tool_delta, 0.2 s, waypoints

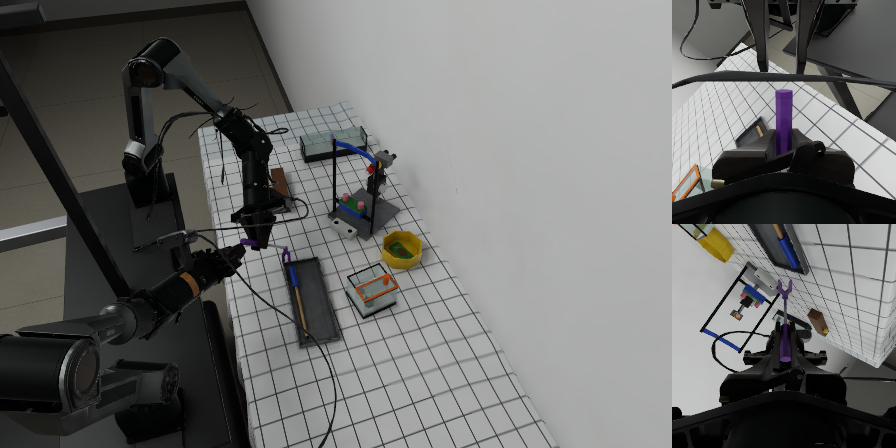R -196 678 581, 45 30 84, -80 55 23, 24. L -157 716 634, 9 49 -87, -80 55 23, 13. Camera 836, 0 72 69, 100 0 0

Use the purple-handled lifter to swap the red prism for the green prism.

R500498507500500500501 L500500500500500500487
